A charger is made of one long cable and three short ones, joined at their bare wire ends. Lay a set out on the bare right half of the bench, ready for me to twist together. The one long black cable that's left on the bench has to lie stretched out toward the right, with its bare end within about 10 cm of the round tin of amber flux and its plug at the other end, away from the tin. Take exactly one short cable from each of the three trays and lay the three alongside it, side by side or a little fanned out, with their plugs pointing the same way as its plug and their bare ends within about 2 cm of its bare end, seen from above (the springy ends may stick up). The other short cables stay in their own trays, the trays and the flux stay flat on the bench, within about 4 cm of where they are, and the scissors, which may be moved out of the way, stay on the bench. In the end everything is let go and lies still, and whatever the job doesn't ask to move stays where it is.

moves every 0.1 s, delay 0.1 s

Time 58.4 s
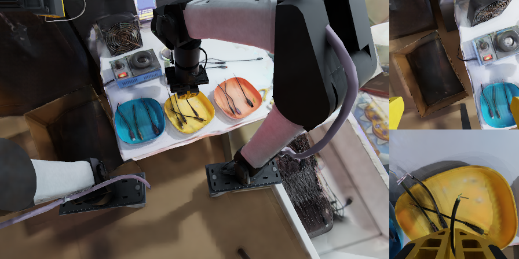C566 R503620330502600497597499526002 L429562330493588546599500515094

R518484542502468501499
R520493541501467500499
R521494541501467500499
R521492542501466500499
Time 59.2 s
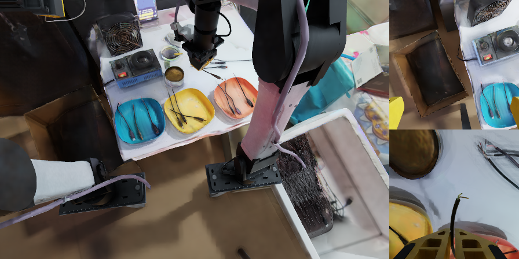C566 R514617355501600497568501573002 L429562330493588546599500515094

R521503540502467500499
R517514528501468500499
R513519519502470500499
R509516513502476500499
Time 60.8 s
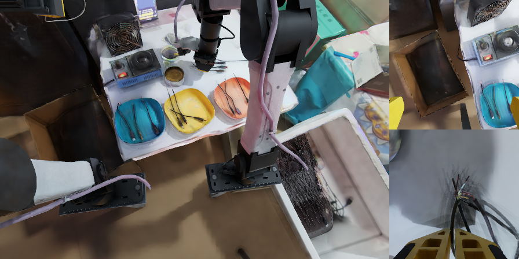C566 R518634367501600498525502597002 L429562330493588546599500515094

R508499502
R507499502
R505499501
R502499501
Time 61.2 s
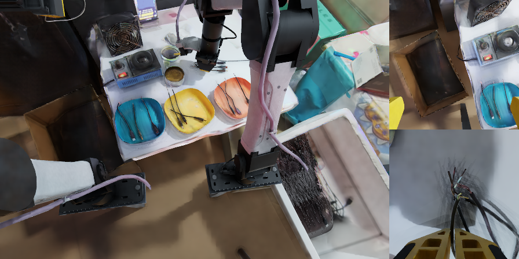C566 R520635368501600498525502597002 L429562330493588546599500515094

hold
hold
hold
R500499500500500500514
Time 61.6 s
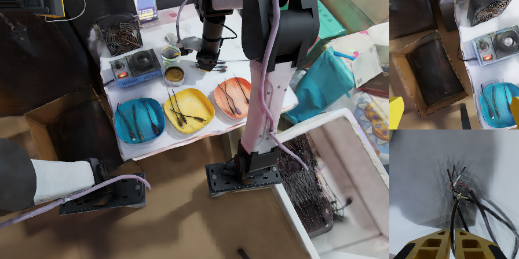C566 R520635368501600498524502597002 L429562330493588546599500515094

R500499500500500500513
R500499500500500500508
hold
hold
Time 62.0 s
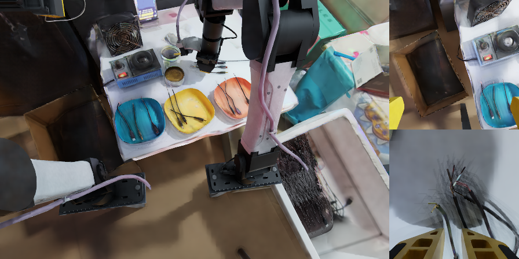C566 R520635368501600498524502597014 L429562330493588546599500515094

hold
R499491505503500501500
R497482509504500501500
R498467507504500501500
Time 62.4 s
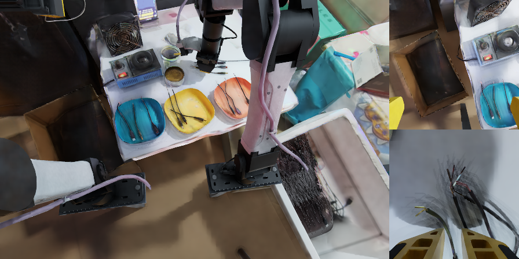C566 R520634368501600498524502597014 L429562330493588546599500515094

R498453505505500501500
R499447501504500501500
R499442500505500501500
R498442500505500502500
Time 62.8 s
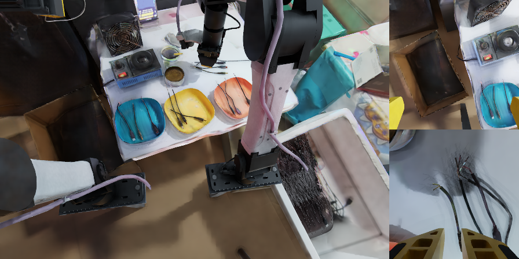C566 R520625367502600495524505597014 L429562330493588546599500515094

R499444498505500501500
R498459500505500502500
R497472503506500502500
R497482502505500501500
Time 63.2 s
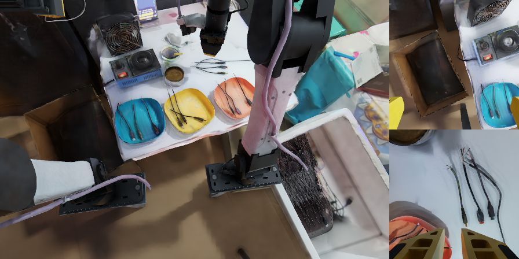C566 R521613366502600495524504597014 L429562330493588546599500515094

R498485501504500501500
R498485501504500501500
R497485501504500501500
R497486502504500501500
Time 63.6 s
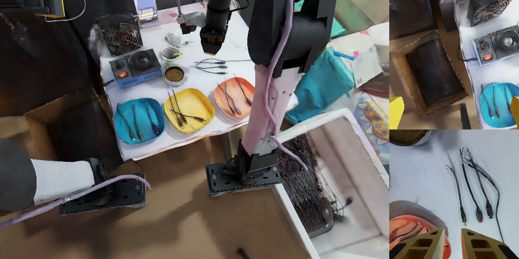C566 R521612366502600496524504597014 L429562330493588546599500515094

R498490501503500501500
R499496500
hold
hold
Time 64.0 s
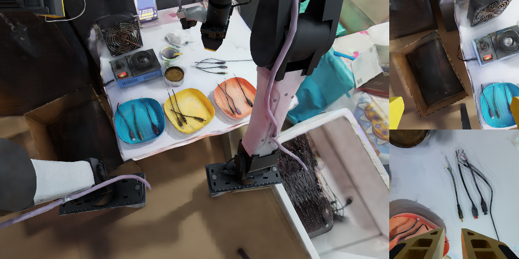C566 R521609367501600499524501597014 L429562330493588546599500515094

hold
R501506499499509500486
R501510499500517500486
R501514498499524500500
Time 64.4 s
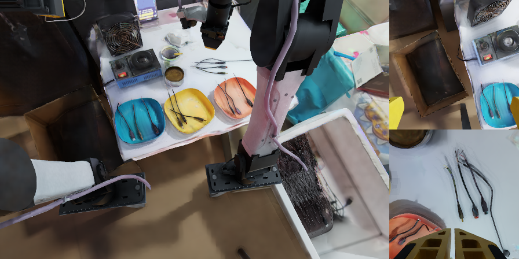C566 R521609367501600499527501596001 L429562330493588546599500515094

R502517495499528500500
R502518495499529500500
R502518495499530500500
R502516496499531500500
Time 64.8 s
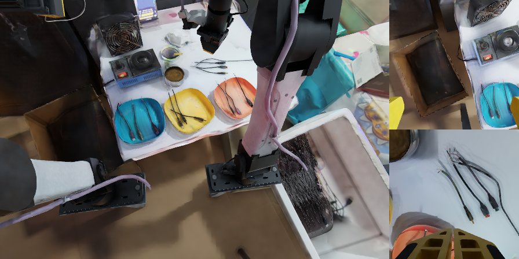C566 R521613366501600498550501587000 L429562330493588546599500515094

R502516496499531500500
R502516496499531500500
R502517495499531500500
R502518495500531500500
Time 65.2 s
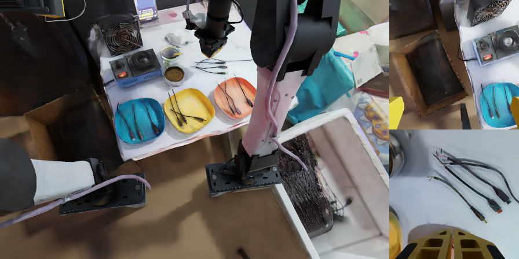C566 R521617365501600498572501569000 L429562330493588546599500515094

R502518495499531500500
R503516495499531500500
R503516496500531500500
R503518495499531500500
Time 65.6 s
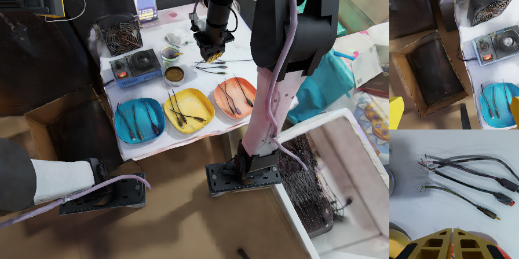C566 R521621364501600498589500545000 L429562330493588546599500515094

R503518495499532500500
R503518496499532500500
R504518496499532500500
R504522496499527500500
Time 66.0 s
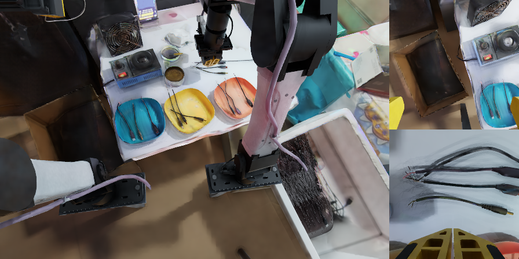C566 R521625364501600499598500518000 L429562330493588546599500515094

R504524496498522500500
R504522495497516500500
R504522495497510500500
R504524495497506499500
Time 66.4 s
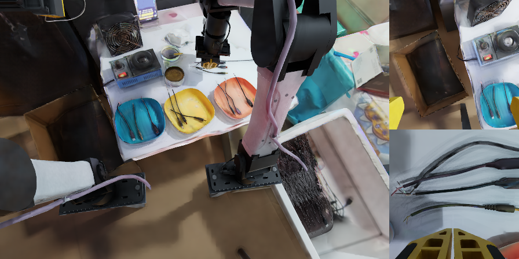C566 R520628364500600501600500499000 L429562330493588546599500515094

R504525494496504499500
R504525494496503499500
R504526493495502499500
R505527493495502499500
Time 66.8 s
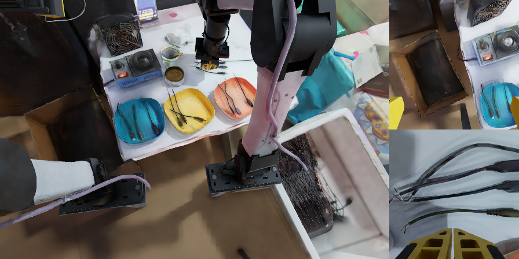C566 R520630364500600502600501496000 L429562330493588546599500515094

R505526493495502499500
R505523493495502499500
R505520493495502499500
R504519493495502499500
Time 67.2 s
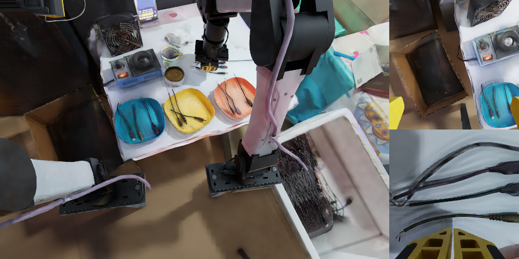C566 R520632364500600502600500496000 L429562330493588546599500515094

R504519493495502499500
R504515493496502499500
R502508497
R500502500
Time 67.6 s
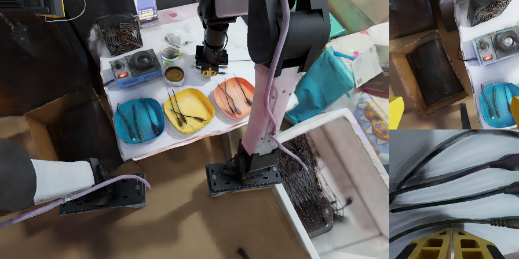C566 R521636362501600498600499494000 L429562330493588546599500515094

R500501500
R500501504
R500501507
R500501508
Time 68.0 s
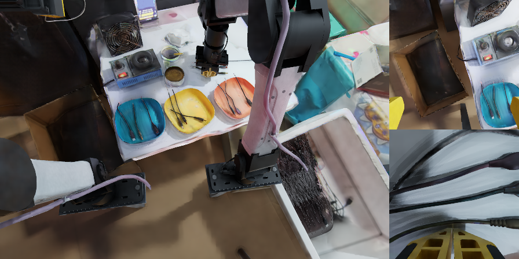C566 R521636362501600498600499494000 L429562330493588546599500515094

R500501511
R501501512
R501501512
R501501508
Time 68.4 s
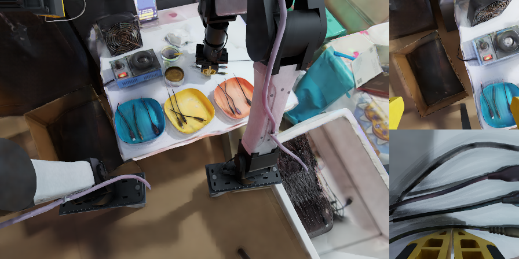C566 R521636365501600498600499493000 L429562330493588546599500515094

R500501505
R500501504
R500501504
R500501504
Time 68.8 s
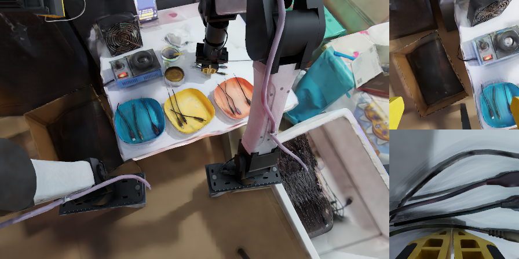C566 R522636366500600498600499493000 L429562330493588546599500515094

R501501503
R501501502
R501501502
R501501502
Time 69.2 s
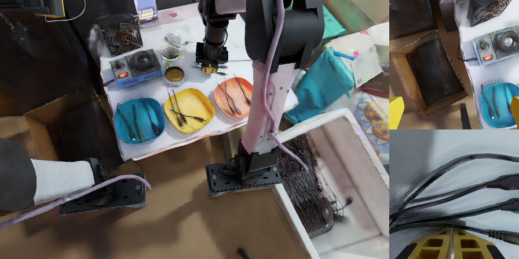C566 R521636366500600498600499493000 L429562330493588546599500515094

R501501502
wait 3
R500500497
R500499494
R499492495501499500500
R498485496503499501500
R498468496503499501500
R498451496503499501500
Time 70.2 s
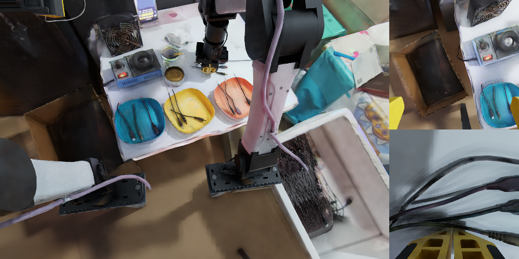C566 R522636366501600497600499493000 L429562330493588546599500515094

R497437498504499501500
R495431505507499502500
R496433503507499501500
R496437501505499501500
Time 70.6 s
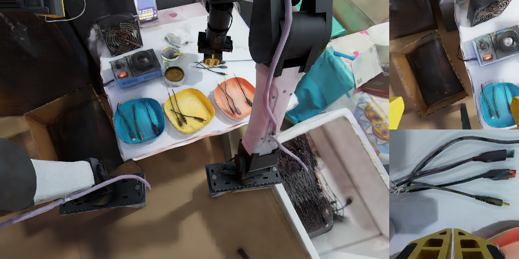C566 R522623364502600493600498493000 L429562330493588546599500515094

R496453501505499501500
R496467502507499502500
R497478499506499501500
R497480498505499501500
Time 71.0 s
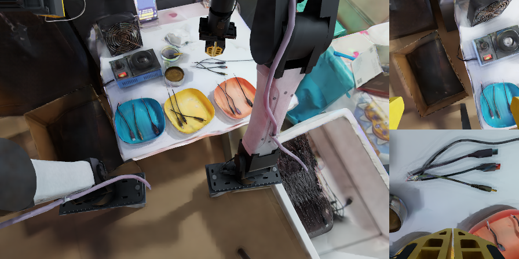C566 R522614365502600494600498493000 L429562330493588546599500515094

R497480497505499501500
R497480497505499501500
R498483498504499501500
R499490499
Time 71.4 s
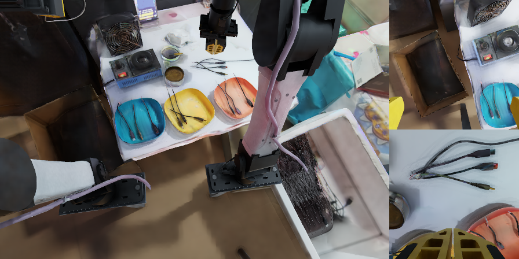C566 R522611364501600497600499493000 L429562330493588546599500515094

R499497500
hold
hold
hold
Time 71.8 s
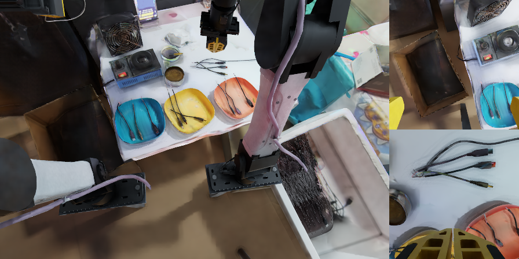C566 R522609364500600498600499493000 L429562330493588546599500515094

hold
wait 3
R500505500500491500515
R502509501500483500515
R503513500499477500511
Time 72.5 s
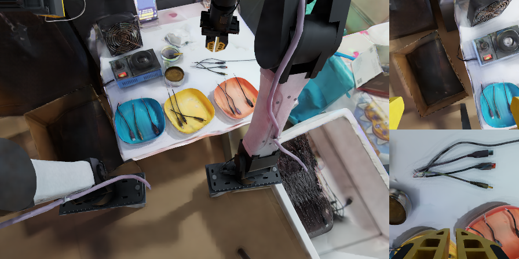C566 R522609364500600498600500496009 L429562330493588546599500515094

R505518500499474499500
R506521498498472499500
R508522498497471499500
R508522498497471499500
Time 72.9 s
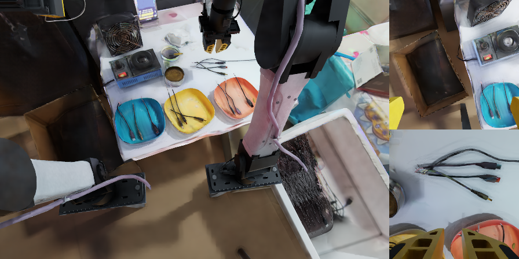C566 R522611365500600500598500521015 L429562330493588546599500515094

R508523499497471499500
R509525498497471499500
R510526498497471499500
R511527497496472498500
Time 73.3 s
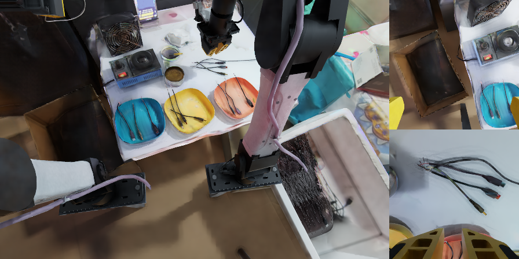C566 R522614366500600501587500549015 L429562330493588546599500515094

R511527497496472498500
R512528498496472498500
R512530497495472498500
R512531496495472498500
